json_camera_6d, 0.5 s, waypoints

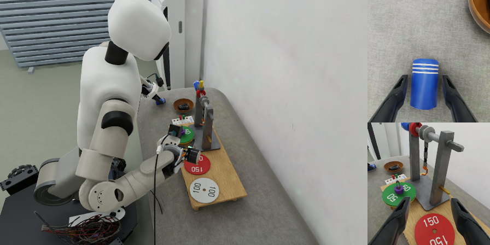R 7 53 827, 38 -44 81, 92 24 -30, 46. L -128 -119 1369, 59 43 69, 36 62 -70, 39. Camera 827, 0 -75 -66
{"right": {"position": [0.007, 0.053, 0.827], "rotation": [0.057, -0.864, -0.500, 0.923, 0.236, -0.303], "gripper": 0.046}, "left": {"position": [-0.128, -0.119, 1.369], "rotation": [0.723, -0.658, -0.211, 0.361, 0.620, -0.696], "gripper": 0.039}}

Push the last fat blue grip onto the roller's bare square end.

{"right": {"position": [0.007, 0.053, 0.827], "rotation": [0.060, -0.862, -0.504, 0.919, 0.244, -0.308], "gripper": 0.046}, "left": {"position": [-0.121, -0.112, 1.371], "rotation": [0.720, -0.661, -0.212, 0.360, 0.617, -0.700], "gripper": 0.040}}
